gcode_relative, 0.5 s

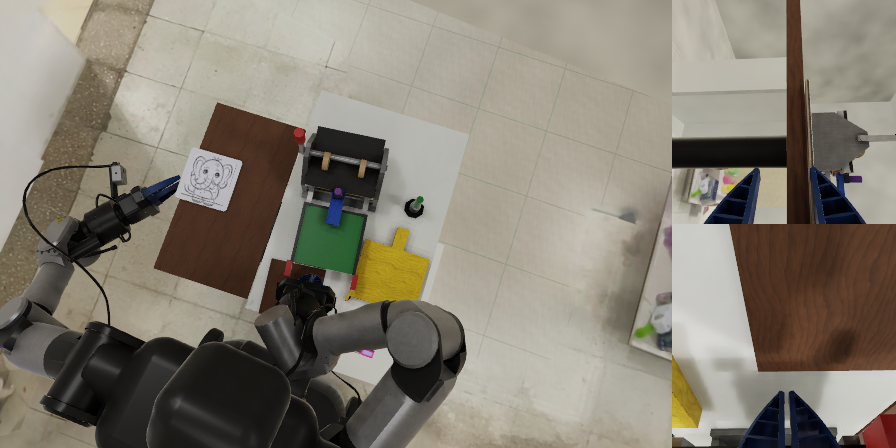R 296 -28 48, 46 8 -88, -20 98 -1, 3. L 373 371 -16, 83 -56 -3, 2 -2 100, 33. Camera 228 -119 1245, 16 8 -98, 41 -91 0

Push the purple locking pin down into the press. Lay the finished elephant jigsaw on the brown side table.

T1 G91 G1 X0.0 Y0.0 Z0.0 A0.0 B0.0 C0.0 S2.0
T2 G91 G1 X7.5 Y-10.1 Z0.0 A0.0 B0.0 C0.0 S33.7
